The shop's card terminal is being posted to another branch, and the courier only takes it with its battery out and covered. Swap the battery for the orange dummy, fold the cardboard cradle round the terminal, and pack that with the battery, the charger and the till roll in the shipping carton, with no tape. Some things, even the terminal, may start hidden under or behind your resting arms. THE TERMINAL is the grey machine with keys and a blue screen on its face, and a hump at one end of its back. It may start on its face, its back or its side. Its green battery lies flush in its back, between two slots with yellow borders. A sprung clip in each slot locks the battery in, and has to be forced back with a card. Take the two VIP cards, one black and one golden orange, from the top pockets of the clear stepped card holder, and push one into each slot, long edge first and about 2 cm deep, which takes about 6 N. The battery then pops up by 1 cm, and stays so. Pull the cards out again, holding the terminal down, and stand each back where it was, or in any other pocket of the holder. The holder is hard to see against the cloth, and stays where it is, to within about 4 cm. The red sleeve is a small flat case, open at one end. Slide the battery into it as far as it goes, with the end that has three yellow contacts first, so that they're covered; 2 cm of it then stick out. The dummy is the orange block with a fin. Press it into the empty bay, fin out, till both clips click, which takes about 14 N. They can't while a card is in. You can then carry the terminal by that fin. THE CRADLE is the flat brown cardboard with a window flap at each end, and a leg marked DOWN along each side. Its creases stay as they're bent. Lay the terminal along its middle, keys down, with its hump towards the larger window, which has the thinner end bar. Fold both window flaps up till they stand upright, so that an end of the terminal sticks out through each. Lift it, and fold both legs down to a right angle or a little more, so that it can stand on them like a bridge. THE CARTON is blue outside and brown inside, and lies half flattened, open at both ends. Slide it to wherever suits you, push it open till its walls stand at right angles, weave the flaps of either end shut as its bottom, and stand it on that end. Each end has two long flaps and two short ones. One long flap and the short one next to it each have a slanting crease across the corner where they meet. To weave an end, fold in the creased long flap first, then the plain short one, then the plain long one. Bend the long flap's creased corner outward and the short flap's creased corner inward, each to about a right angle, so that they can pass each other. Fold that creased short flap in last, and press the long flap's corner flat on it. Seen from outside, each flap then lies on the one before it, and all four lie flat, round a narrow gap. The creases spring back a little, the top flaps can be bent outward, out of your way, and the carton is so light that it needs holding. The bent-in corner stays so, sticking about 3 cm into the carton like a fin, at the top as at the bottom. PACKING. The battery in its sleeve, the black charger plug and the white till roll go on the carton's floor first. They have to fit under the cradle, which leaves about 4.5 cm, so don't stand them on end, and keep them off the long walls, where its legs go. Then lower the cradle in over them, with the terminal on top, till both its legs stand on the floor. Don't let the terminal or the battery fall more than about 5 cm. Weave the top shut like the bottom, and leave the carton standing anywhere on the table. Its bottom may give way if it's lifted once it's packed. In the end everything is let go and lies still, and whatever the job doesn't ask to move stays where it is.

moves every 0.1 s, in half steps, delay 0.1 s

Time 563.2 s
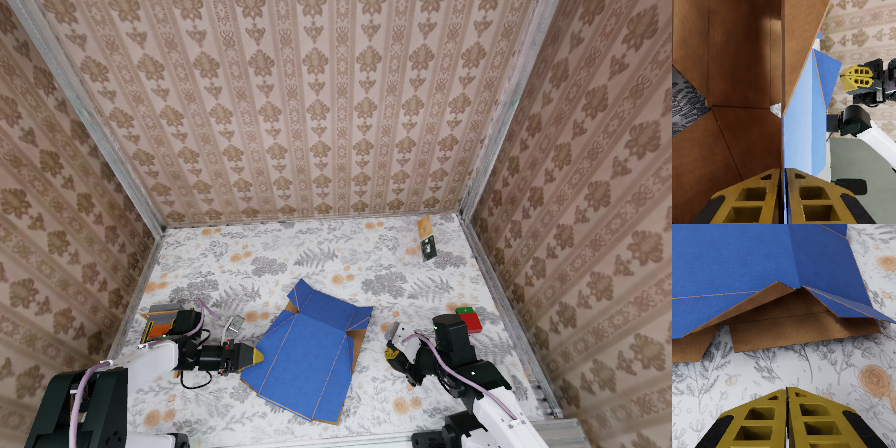C547 R528694321431562538548500588000 L452698319593535510536408487003

L502492446495504490498
L501492449495504490498
L502492454495502490498
L502496458495502490498
L503500461495500490498
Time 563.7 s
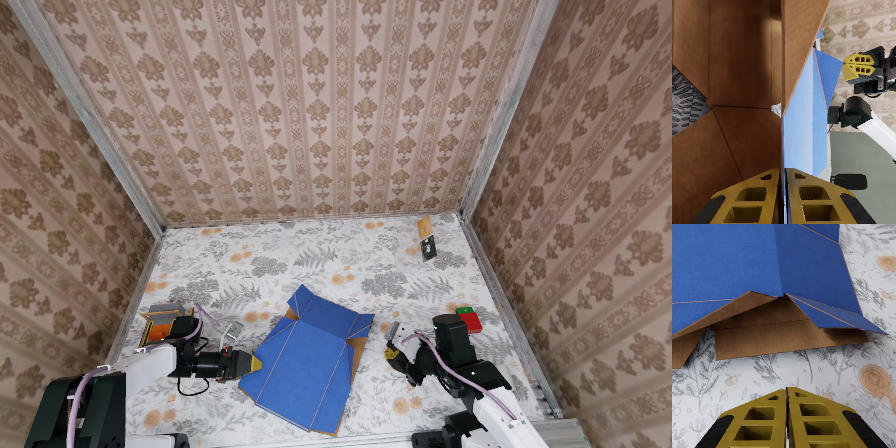C547 R528694321431562538548500588000 L451698315593535508536408486003

L504498465495500490498
L503496469495500490498
L502494475497500490498
L502494475495500490498
L502494475494500492498
